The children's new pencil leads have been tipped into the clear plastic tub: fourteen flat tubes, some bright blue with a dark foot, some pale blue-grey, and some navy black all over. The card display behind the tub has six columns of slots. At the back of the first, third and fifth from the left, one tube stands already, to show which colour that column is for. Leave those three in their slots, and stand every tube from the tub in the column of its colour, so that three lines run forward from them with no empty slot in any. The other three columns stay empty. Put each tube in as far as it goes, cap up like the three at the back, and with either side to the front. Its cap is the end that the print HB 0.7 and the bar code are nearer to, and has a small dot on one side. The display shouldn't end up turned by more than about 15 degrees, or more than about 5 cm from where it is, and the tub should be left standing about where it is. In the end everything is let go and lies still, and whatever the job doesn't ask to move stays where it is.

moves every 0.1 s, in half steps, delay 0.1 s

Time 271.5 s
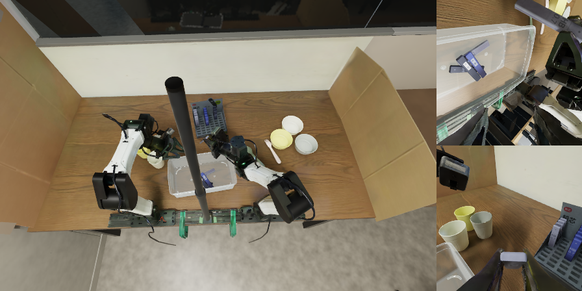C562 R484705374423518561562504578018 L460704349576565498565425514044

R505538637466574506490 L440526468601574516500
R505544623473570505490 L444528463599576519505
R504546614478568505490 L448528460596576522505
R500550599483560503490 L452530460594578526500
R496550591486554502490 L455530459591580527500
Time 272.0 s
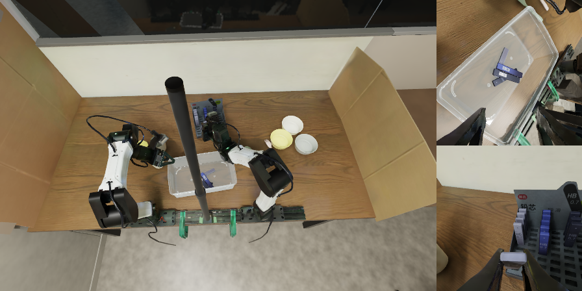C562 R482712397450531581587517547018 L449706343571570510564442450049

R484546577492540503490 L459532459582574527500
R473544567497528503490 L463534461575570528500
R476544551497516501490 L471530467555552523505
R481542540496508498490 L480524473538538518505
R485534524 L489518482520522509500
